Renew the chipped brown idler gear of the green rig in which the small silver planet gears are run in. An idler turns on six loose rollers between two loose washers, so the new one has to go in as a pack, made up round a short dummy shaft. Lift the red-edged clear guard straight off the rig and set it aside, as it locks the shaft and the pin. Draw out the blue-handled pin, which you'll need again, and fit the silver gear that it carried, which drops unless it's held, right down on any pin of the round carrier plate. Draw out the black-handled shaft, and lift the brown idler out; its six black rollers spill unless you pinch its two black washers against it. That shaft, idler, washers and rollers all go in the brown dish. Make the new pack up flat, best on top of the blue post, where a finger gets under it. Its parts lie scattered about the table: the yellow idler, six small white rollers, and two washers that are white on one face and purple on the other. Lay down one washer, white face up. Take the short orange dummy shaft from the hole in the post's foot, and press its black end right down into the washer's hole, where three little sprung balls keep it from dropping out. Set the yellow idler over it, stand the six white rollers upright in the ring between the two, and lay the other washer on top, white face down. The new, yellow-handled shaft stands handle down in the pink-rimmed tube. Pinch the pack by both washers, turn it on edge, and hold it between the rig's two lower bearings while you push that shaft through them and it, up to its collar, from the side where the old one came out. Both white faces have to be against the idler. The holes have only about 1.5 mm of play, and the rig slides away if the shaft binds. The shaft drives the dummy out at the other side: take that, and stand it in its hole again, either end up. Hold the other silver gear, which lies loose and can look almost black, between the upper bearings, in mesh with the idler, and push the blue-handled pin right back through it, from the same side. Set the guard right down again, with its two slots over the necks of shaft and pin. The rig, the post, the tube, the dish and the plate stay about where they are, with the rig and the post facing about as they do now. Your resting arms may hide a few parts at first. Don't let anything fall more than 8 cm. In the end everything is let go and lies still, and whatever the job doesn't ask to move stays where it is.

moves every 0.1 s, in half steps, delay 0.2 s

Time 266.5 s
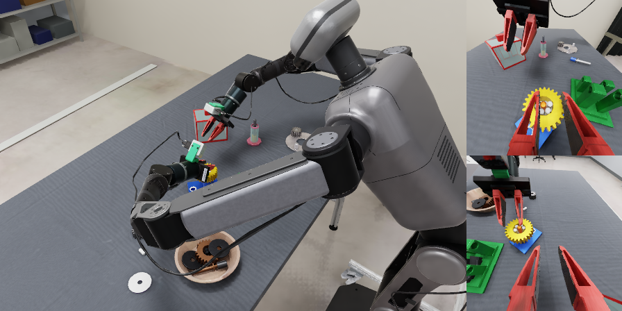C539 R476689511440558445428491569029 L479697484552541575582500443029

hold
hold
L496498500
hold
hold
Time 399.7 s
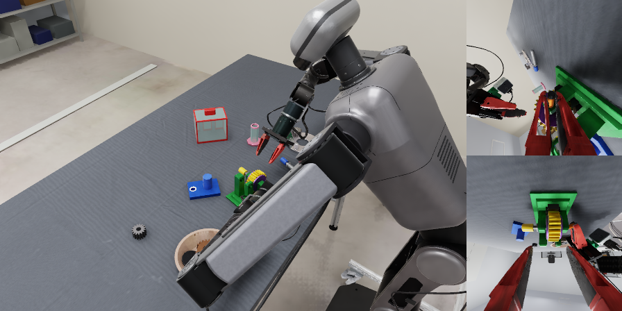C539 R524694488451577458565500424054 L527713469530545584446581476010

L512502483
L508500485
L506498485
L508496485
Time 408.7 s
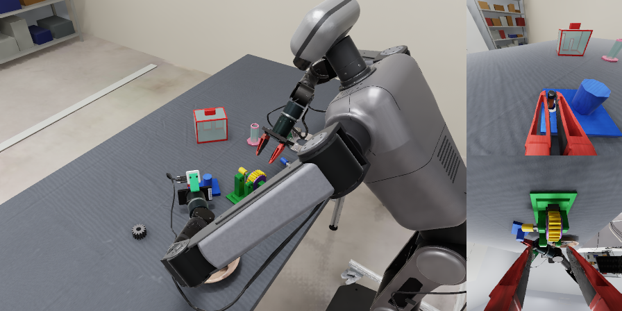C539 R524694488451577458565500424054 L464718483480526594598500520010

L504510500
L504508500
L504508498
L504508498
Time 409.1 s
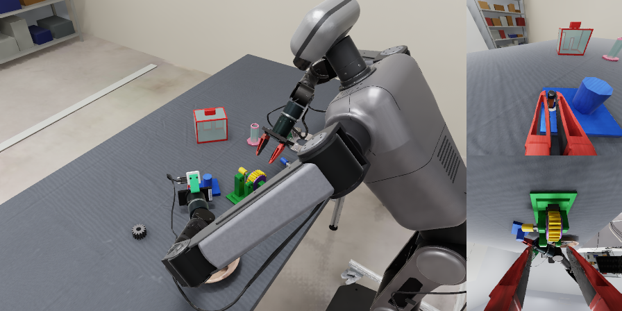C539 R524694488451577458565500424054 L464719483480526594598500520010

L504508498
L504506500
L504504500
L504504500
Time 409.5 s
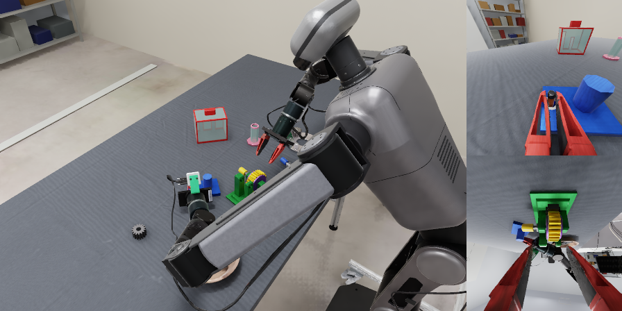C539 R524694488451577458565500424054 L464720483480526594598500520010

L504504500
L504502498
L502502500
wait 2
L500500500500500500518
L500500500500500500518
L500500500500500500514
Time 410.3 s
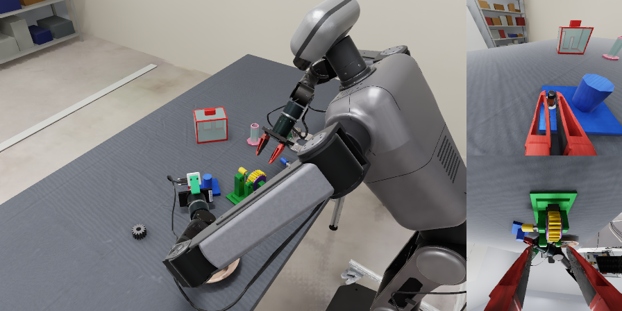C539 R524694488451577458565500424054 L464720483480526594598500520012

hold
hold
hold
hold
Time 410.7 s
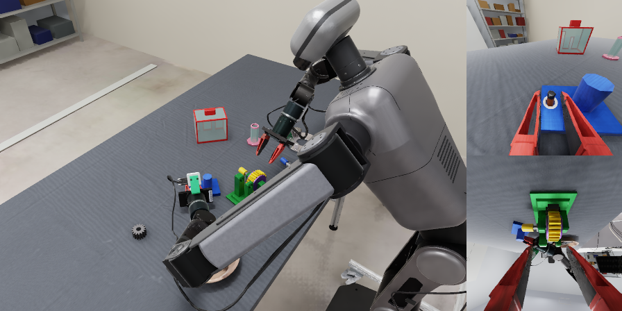C539 R524694488451577458565500424054 L464720483480526594598500520027

L499490494500500500507
L499478490500500500507
L499470486
L490468483
L488468483
L489476487
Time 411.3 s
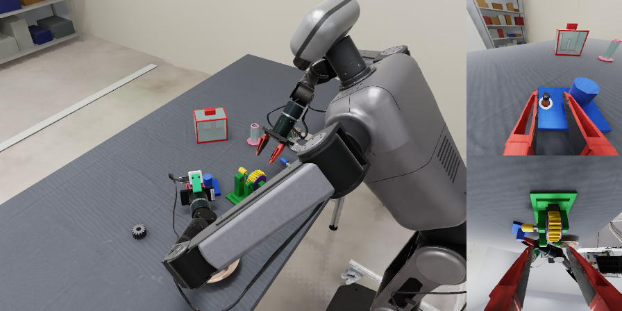C539 R524694488451577458565500424054 L466717482482526595598499519034

L489486491
L491494495
L494496499
L494496499
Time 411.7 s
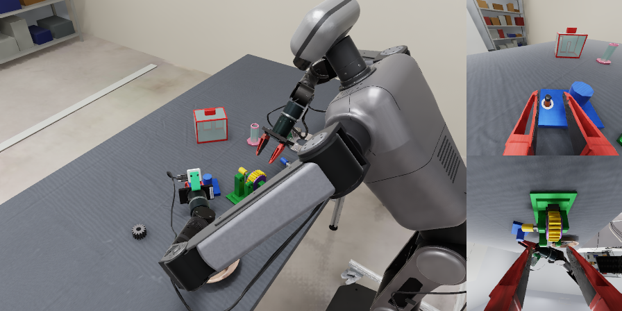C539 R524694488451577458565500424054 L465714480482526595598499519034

L494496499
L496496498
L496498498
hold
hold
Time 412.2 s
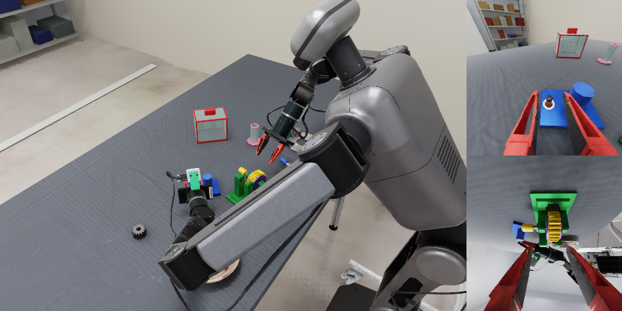C539 R524694488451577458565500424054 L465713480481526595598500520034

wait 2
L461506458498488498500
L381510364491466493500
L319506276487446489500
L365502325488462497500
L412496371490474503500
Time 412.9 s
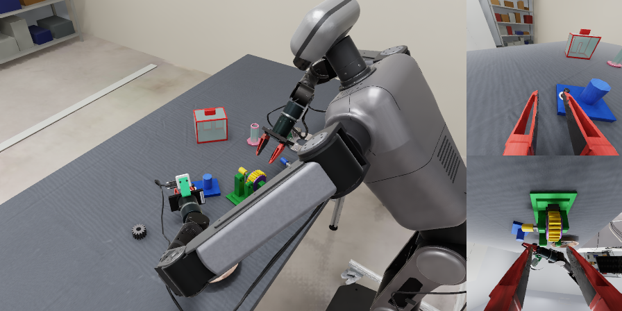C539 R524694488451577458565500424054 L447714461466530589592493538034

L470498445498490498500
L492500477
L499504492
L502504498
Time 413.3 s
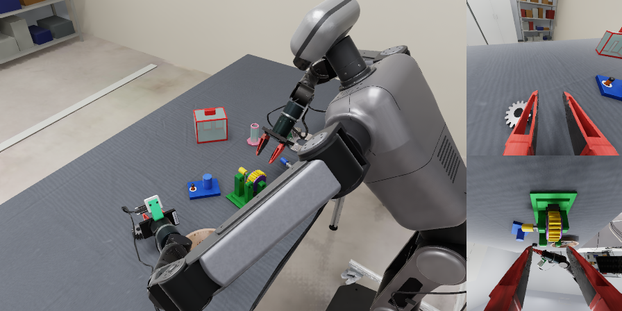C539 R524694488451577458565500424054 L435713444455533583587496549034

L504504502
L504504502
L504504502
hold
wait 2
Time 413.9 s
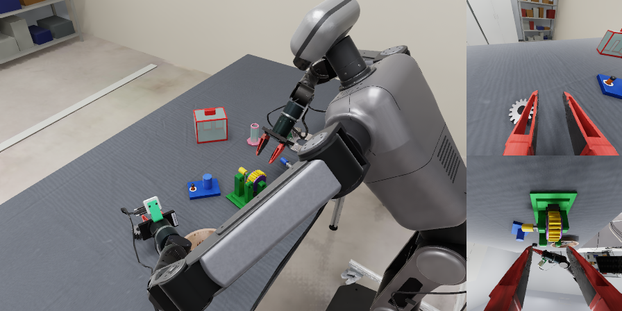C539 R524694488451577458565500424054 L435713444456534583587496548034

L482508480498494502500
L449522437494484505500
L439526422493480507500
L462516446494488505500
L488504479
L497500494
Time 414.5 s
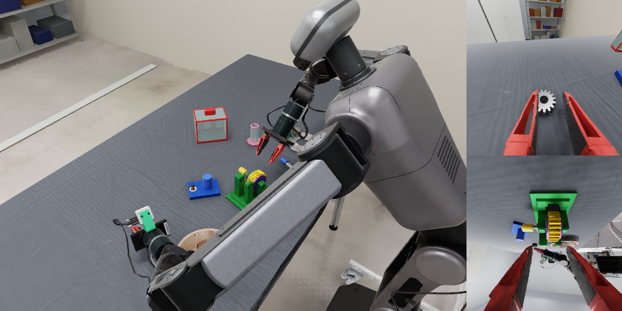C539 R524694488451577458565500424054 L428717435448535578583499555034

L498498496
hold
L498502502500500500523
L500506504500500500523
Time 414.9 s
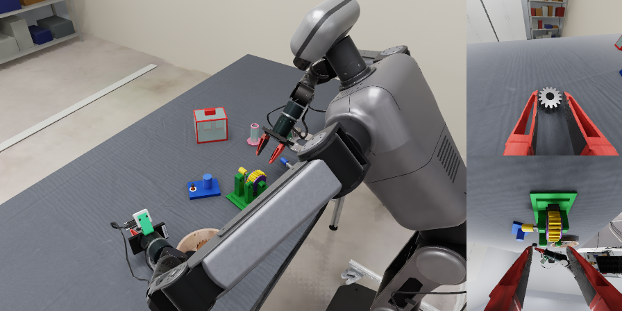C539 R524694488451577458565500424054 L428717434448535578583499556034

L499510506500500500513
L499512506
L499512508
L499512506
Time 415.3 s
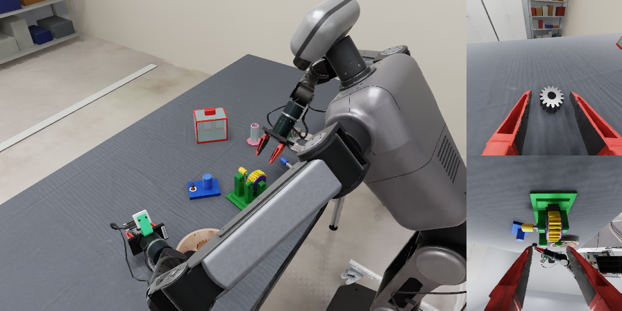C539 R524694488451577458565500424054 L427718434447535577583500556056

L501512506
L501510506
L501508506
L500508504
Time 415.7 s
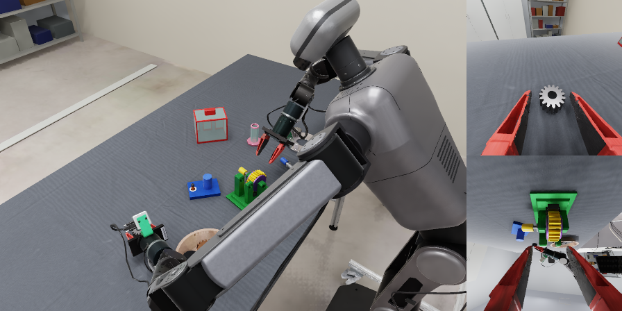C539 R524694488451577458565500424054 L427720435447535577583500556057

L500508504
L500508504
L500506504
L498506504
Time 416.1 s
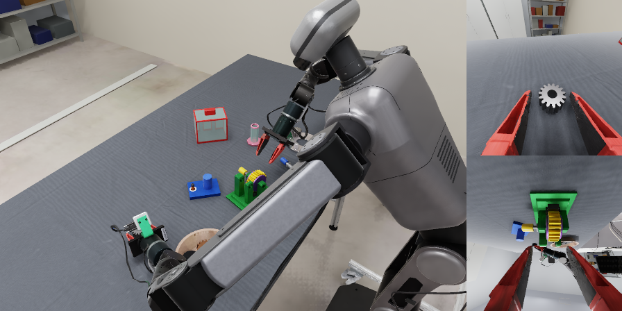C539 R524694488451577458565500424054 L426721435447535578583500556057

L498506504
L500506504
L500506504
L500506504
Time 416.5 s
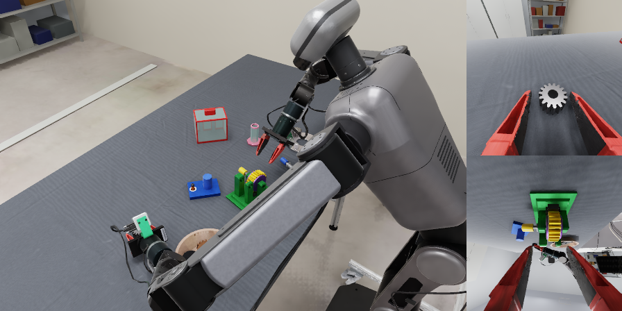C539 R524694488451577458565500424054 L426722435447535578583500556057

L500506504
L500506504
L500506504
L500504504
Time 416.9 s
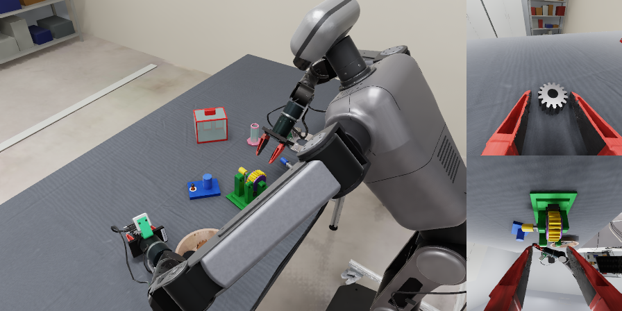C539 R524694488451577458565500424054 L426723436447535578583500556057

L500502504
hold
hold
hold
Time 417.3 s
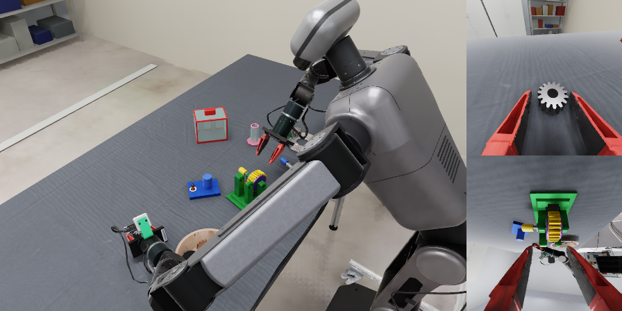C539 R524694488451577458565500424054 L426724436447535578583500556057

L500502500500500500460
L500500500500500500460
L500500500500500500460
L500500500500500500460
L500500500500500500460
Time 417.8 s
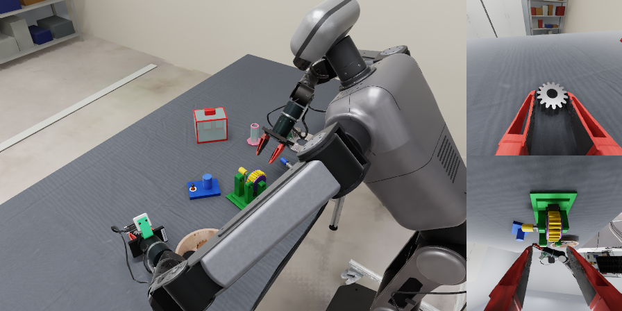C539 R524694488451577458565500424054 L426724436447535578583500556042

L500500500500500500460
L500488498
L498476498
L498468498
L490460497
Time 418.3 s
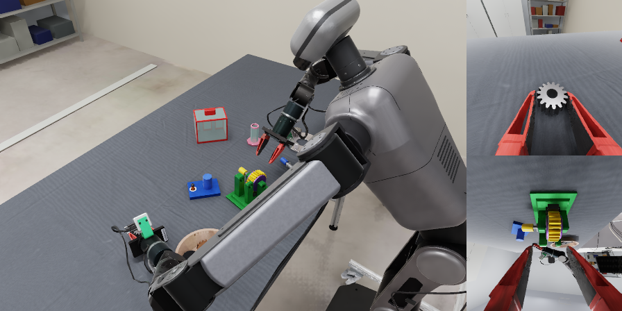C539 R524694488451577458565500424054 L427723437449536578583499555042

L487466495
L488478497
L490486499
L492486501
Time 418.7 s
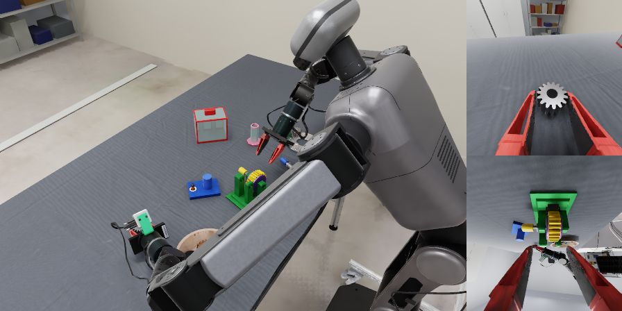C539 R524694488451577458565500424054 L427720436449536578583498556042

L492486501
L492486501
L492490499
L494494499
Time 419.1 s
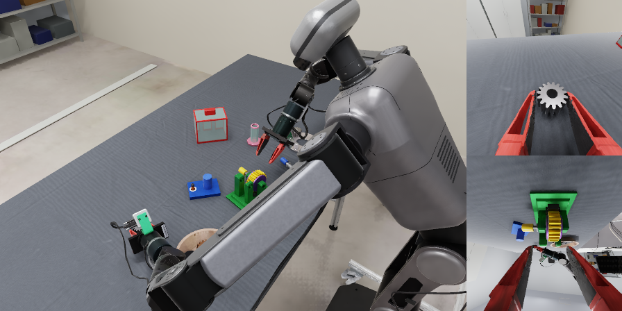C539 R524694488451577458565500424054 L427719436449536578583498556042

hold
hold
hold
R496500500500500502500
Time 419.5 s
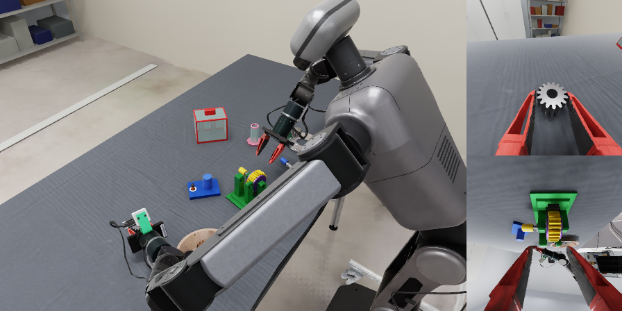C539 R524693488451577458565500424054 L426718436448535578583499556042

R484494502497502508500
R468488505492506515500
R457482509488510521500
R449478515487512528500
R448474518485510532500
R448470522485508534500
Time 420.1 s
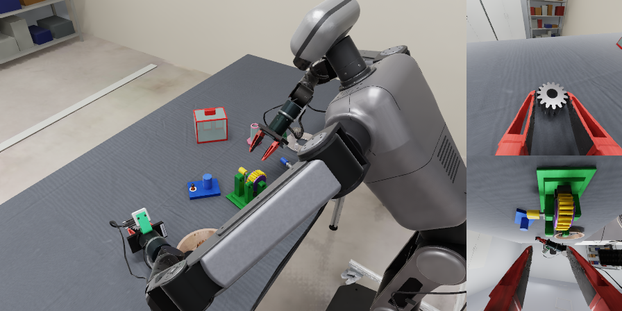C539 R516688488437564455562505421054 L426718436448535578583499556042

R454468523486504536500
R466466522488498537500
R480472520490494537500
R494478517494490537500
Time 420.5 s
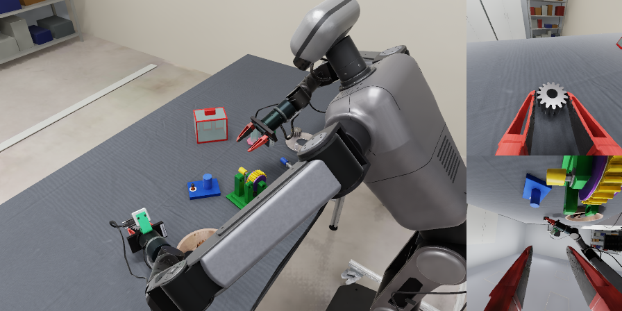C539 R506679491423539450559513420054 L426718436448535578583499556042

R511490511497484532500
R525502505503480528500
R534514502506476521500
R542526500510474517500
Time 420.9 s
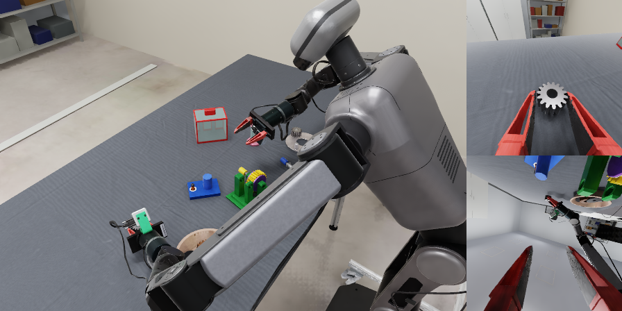C539 R507674491423517439563527427054 L426718436448535578583499556042

R546536501511476513500
R550544501511476507500
R548546501512478503500
R541542504514482503500
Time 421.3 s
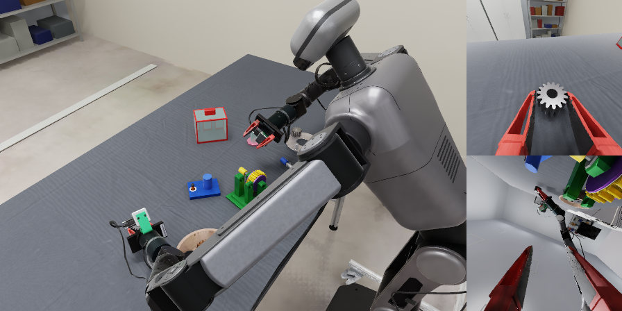C539 R515678490433513427572537441054 L426718436448535578583499556042

R533534505510488499500
R521524504506494497500
R510514503
R504508504
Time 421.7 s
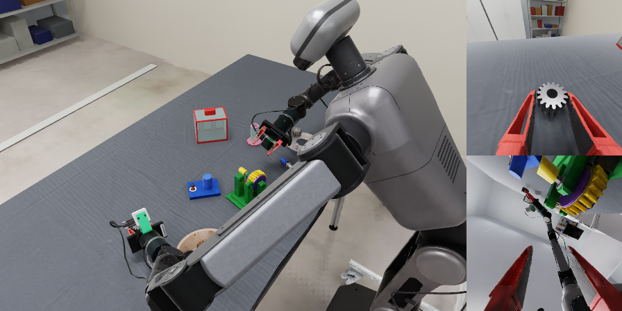C539 R522684489442518421577543453054 L426718436448535578583499556042

R502506504
R502506504
R502506504
R502506504
R502504502
hold
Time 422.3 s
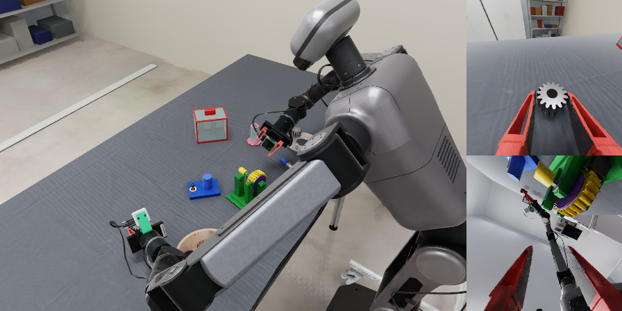C539 R523686490442519421578542454054 L426718436448535578583499556042

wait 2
R504498496500496502500
R511496487502488504500
R522494476504480504500
R535494466509470505500
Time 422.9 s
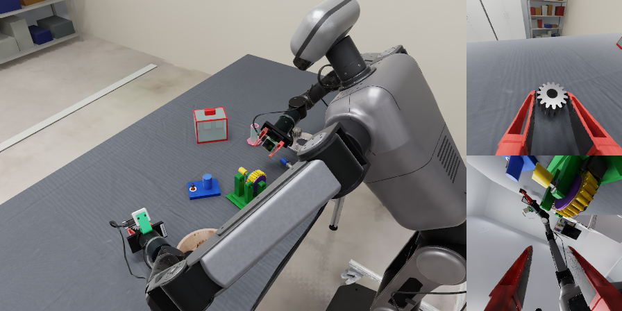C539 R524686489444519419579543455054 L426718436448535578583499556042

R546498459513460507500
R554508460519454506500
R561522469526450503500
R563536485536450500500
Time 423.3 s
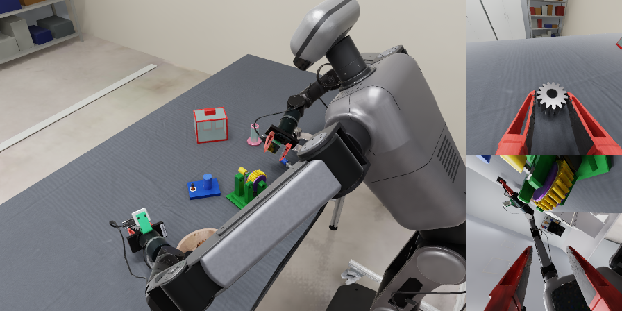C539 R533688484463525411586546478054 L426718436448535578583499556042

R559550506544452499500
R551558527552454499500
R537564548558462496500
R519562568562470497500
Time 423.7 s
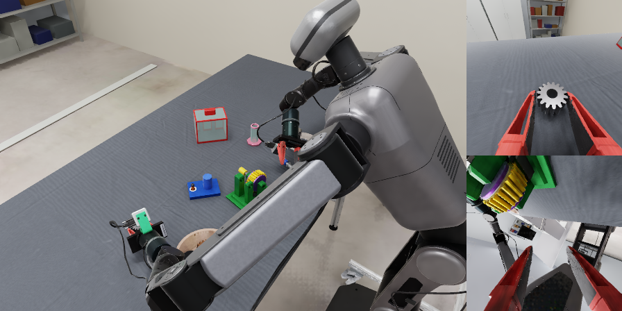C539 R549700485499556417587541526054 L426718436448535578583499556042

R505556582564476499500
R492544591562484501500
R479530591559492502500
R475518585553496504500
